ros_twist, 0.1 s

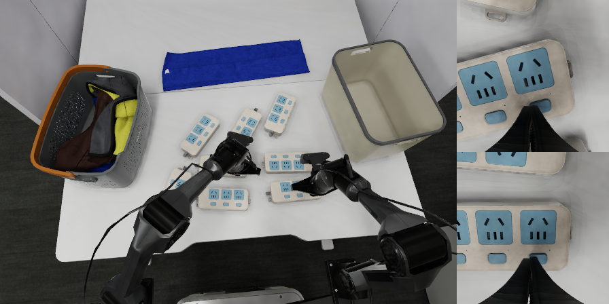R 260 -251 65, 5 2 -100, 0 -100 -2, 0. L 356 -15 50, 10 -4 -99, -39 -92 -1, 0. Camera 39 21 1004, 37 -2 -93, -9 -100 -2

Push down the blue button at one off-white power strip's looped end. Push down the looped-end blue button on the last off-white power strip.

right_twist: {linear: {x: -0.007, y: -0.010, z: -0.012}, angular: {x: -0.01, y: 0.05, z: 0.01}}
right_gripper: {position: 0.000}
left_twist: {linear: {x: -0.005, y: -0.005, z: -0.014}, angular: {x: 0.04, y: 0.03, z: 0.00}}
left_gripper: {position: 0.000}
